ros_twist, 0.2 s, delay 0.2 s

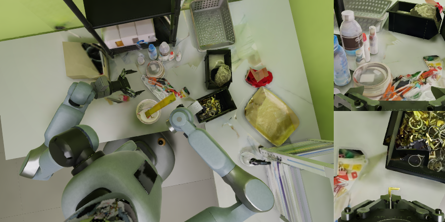R 380 77 53, 22 5 -97, -2 -100 -6, 3. L 294 333 127, 78 -22 -59, -26 -97 2, 103. Camera 258 89 1052, 5 5 -100, 78 -62 1

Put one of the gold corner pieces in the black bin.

right_twist: {linear: {x: 0.081, y: -0.053, z: 0.029}, angular: {x: -0.20, y: -0.04, z: 0.35}}
right_gripper: {position: 0.000}
left_twist: {linear: {x: 0.000, y: 0.000, z: 0.000}, angular: {x: 0.00, y: 0.00, z: 0.00}}
left_gripper: {position: 0.103}
